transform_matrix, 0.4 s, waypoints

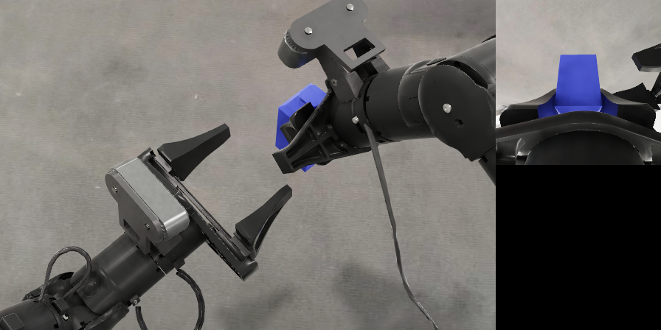R 320 -52 301, 35 40 -85, -69 72 5, 45. L 277 9 276, 69 -72 9, 73 69 0, 86. Camera 1 1 803, 47 2 -88, 4 -100 0
right matrix: -0.630 -0.692 0.353 0.320 -0.567 0.721 0.399 -0.052 -0.530 0.051 -0.846 0.301; gripper: 0.045
left matrix: 0.061 0.725 0.686 0.277 -0.065 0.688 -0.722 0.009 -0.996 0.000 0.089 0.276; gripper: 0.086

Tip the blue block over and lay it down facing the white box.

right matrix: -0.613 -0.686 0.392 0.331 -0.553 0.727 0.408 -0.050 -0.565 0.033 -0.824 0.305; gripper: 0.000
left matrix: 0.069 0.724 0.686 0.278 -0.071 0.689 -0.721 0.008 -0.995 0.001 0.099 0.280
